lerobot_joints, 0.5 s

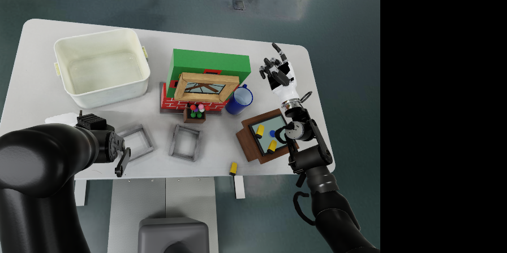R joints 39 -4 72 46 -34 2 6, 621 -181 233, 52 50 70, 84 -46 -30, 89, tips -70 98 178, -70 202 185, -67 123 143, -86 121 132, -107 126 124. L joints -100 13 66 -86 8 24 44, 378 376 29, -12 -1 -99, 75 65 -10, 48, tips 30 104 191, 32 186 200, 40 128 150, 61 130 141, 82 136 135. Camera 195 170 748, 31 -19 -93, 0 -98 20
{"right_j1.pos": 39.2, "right_j2.pos": -4.3, "right_j3.pos": 72.1, "right_j4.pos": 45.8, "right_j5.pos": -34.5, "right_j6.pos": 2.3, "right_j7.pos": 6.2, "right_grip.pos": 100, "right_thumb_x.pos": -70.5, "right_thumb_y.pos": 97.6, "right_thumb_z.pos": 178.3, "right_index_x.pos": -70.4, "right_index_y.pos": 202.2, "right_index_z.pos": 184.8, "right_middle_x.pos": -66.5, "right_middle_y.pos": 122.9, "right_middle_z.pos": 143.1, "right_ring_x.pos": -86.4, "right_ring_y.pos": 121.2, "right_ring_z.pos": 132.4, "right_little_x.pos": -107.2, "right_little_y.pos": 125.8, "right_little_z.pos": 123.9, "left_j1.pos": -99.5, "left_j2.pos": 13.5, "left_j3.pos": 65.8, "left_j4.pos": -86.5, "left_j5.pos": 8.2, "left_j6.pos": 23.5, "left_j7.pos": 44.4, "left_grip.pos": 52, "left_thumb_x.pos": 30.1, "left_thumb_y.pos": 104.3, "left_thumb_z.pos": 190.8, "left_index_x.pos": 32.2, "left_index_y.pos": 186.5, "left_index_z.pos": 199.7, "left_middle_x.pos": 39.8, "left_middle_y.pos": 128.4, "left_middle_z.pos": 149.8, "left_ring_x.pos": 60.5, "left_ring_y.pos": 130.2, "left_ring_z.pos": 140.8, "left_little_x.pos": 81.5, "left_little_y.pos": 135.6, "left_little_z.pos": 134.6}

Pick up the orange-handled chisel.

{"right_j1.pos": 39.2, "right_j2.pos": -4.3, "right_j3.pos": 72.1, "right_j4.pos": 45.8, "right_j5.pos": -34.5, "right_j6.pos": 2.3, "right_j7.pos": 6.2, "right_grip.pos": 100, "right_thumb_x.pos": -70.5, "right_thumb_y.pos": 97.6, "right_thumb_z.pos": 178.3, "right_index_x.pos": -70.4, "right_index_y.pos": 202.2, "right_index_z.pos": 184.8, "right_middle_x.pos": -66.5, "right_middle_y.pos": 122.9, "right_middle_z.pos": 143.1, "right_ring_x.pos": -86.4, "right_ring_y.pos": 121.2, "right_ring_z.pos": 132.4, "right_little_x.pos": -107.2, "right_little_y.pos": 125.8, "right_little_z.pos": 123.9, "left_j1.pos": -98.2, "left_j2.pos": 8.7, "left_j3.pos": 70.3, "left_j4.pos": -84.6, "left_j5.pos": 2.2, "left_j6.pos": 24.9, "left_j7.pos": 39.6, "left_grip.pos": 50, "left_thumb_x.pos": 30.1, "left_thumb_y.pos": 104.2, "left_thumb_z.pos": 190.8, "left_index_x.pos": 32.2, "left_index_y.pos": 186.6, "left_index_z.pos": 199.7, "left_middle_x.pos": 39.8, "left_middle_y.pos": 128.4, "left_middle_z.pos": 149.8, "left_ring_x.pos": 60.5, "left_ring_y.pos": 130.2, "left_ring_z.pos": 140.8, "left_little_x.pos": 81.5, "left_little_y.pos": 135.6, "left_little_z.pos": 134.6}
